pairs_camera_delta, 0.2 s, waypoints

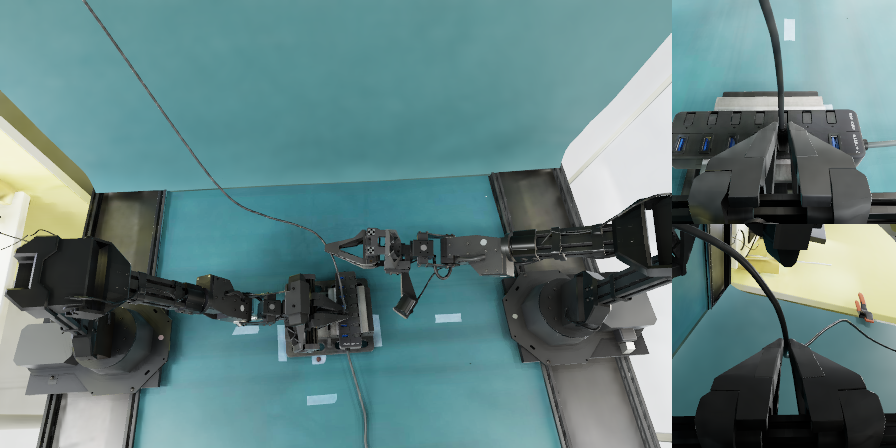R -8 45 731, -99 -2 12, -11 -24 -97, 3. L 15 188 845, 91 13 39, 6 90 -43, 7. Camera 917, 0 -43 -90

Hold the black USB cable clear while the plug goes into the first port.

R: position x=+0 y=+0 z=+0 grip=-3 | L: position x=+0 y=+0 z=+0 rotation rx=-0.2 ry=-3.6 rz=+1.9 grip=-7
